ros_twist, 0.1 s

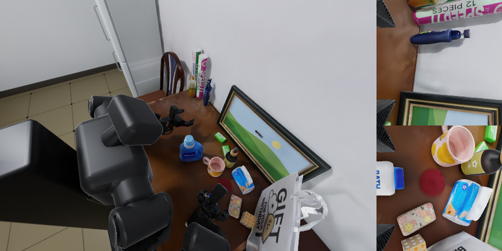R 285 -258 134, 54 15 -83, 31 -95 3, 108. L 436 287 158, 94 21 -28, 22 -98 -1, 108. Camera 89 -313 949, 29 53 -80, 88 -47 0

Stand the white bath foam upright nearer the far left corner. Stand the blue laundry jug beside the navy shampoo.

right_twist: {linear: {x: -0.030, y: -0.002, z: -0.020}, angular: {x: -0.04, y: 0.27, z: 0.05}}
right_gripper: {position: 0.108}
left_twist: {linear: {x: -0.109, y: -0.069, z: 0.019}, angular: {x: 0.02, y: 0.03, z: -0.21}}
left_gripper: {position: 0.108}
